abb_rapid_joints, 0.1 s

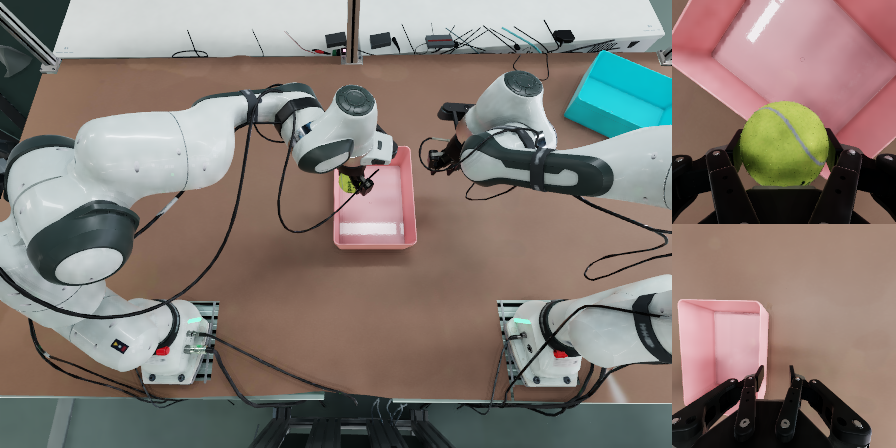R joints 24 -4 9 -140 11 141 23, 406 -237 190, 3 14 -99, 3 -99 -14, 45. L joints -30 19 -26 -108 11 125 -11, 368 17 202, 2 0 -100, -78 -63 -2, 68. Camera -31 41 1046, 31 2 -95, 0 -100 -2
T_ROB_R: MoveAbsJ [23.7,-4.4,9.1,-140.0,11.0,141.1,23.0], vmax, fine, tool0;
T_ROB_R: g_MoveTo 44.5;
T_ROB_L: MoveAbsJ [-30.0,19.3,-25.9,-107.7,11.3,125.3,-10.8], vmax, fine, tool0;
T_ROB_L: g_MoveTo 68.2;

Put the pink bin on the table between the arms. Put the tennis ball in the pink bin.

T_ROB_R: MoveAbsJ [19.2,-6.7,3.4,-141.7,8.0,135.9,6.4], vmax, fine, tool0;
T_ROB_R: g_MoveTo 44.1;
T_ROB_L: MoveAbsJ [-35.1,32.8,-25.0,-94.4,16.0,123.8,-13.8], vmax, fine, tool0;
T_ROB_L: g_MoveTo 27.9;
